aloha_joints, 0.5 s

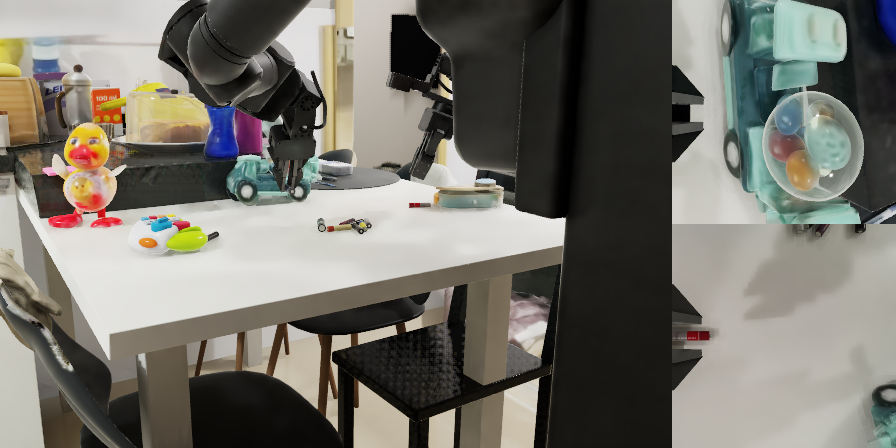R joints -66 -59 75 -115 -54 64 21, 424 -191 78, 16 32 -93, 90 -44 0, 19. L joints -56 20 -60 -74 99 48 58, 562 37 53, 47 -9 -88, -17 -99 1, 13. Camera -587 600 272, 84 -50 -23, -51 -86 0
[-0.980, 0.342, -1.051, -1.297, 1.731, 0.843, 1.016, 0.13, -1.148, -1.026, 1.314, -2.003, -0.936, 1.111, 0.361, 0.18]

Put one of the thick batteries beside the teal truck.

[-0.970, 0.294, -1.085, -1.190, 1.663, 0.793, 0.941, 0.00, -1.148, -1.026, 1.314, -2.003, -0.936, 1.111, 0.361, 0.18]
